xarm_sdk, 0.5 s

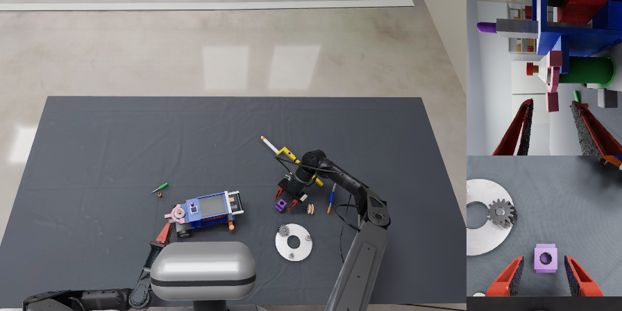R 435 -251 56, -36 33 -87, 69 72 -1, 53. L 334 168 121, 95 -29 -12, -12 0 -99, 37. Camera 65 -30 1208, 45 -3 -89, -3 -100 2
right.set_servo_cartesian([435.2, -250.6, 55.9, -179.3, -29.2, 135.8])
right.set_gripper_position(462)
left.set_servo_cartesian([333.6, 167.9, 120.9, -96.7, -1.9, -106.5])
left.set_gripper_position(321)

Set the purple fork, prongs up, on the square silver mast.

right.set_servo_cartesian([430.4, -245.2, 47.4, -179.4, -29.3, 135.9])
right.set_gripper_position(431)
left.set_servo_cartesian([333.8, 167.8, 120.9, -96.6, -1.8, -106.5])
left.set_gripper_position(326)
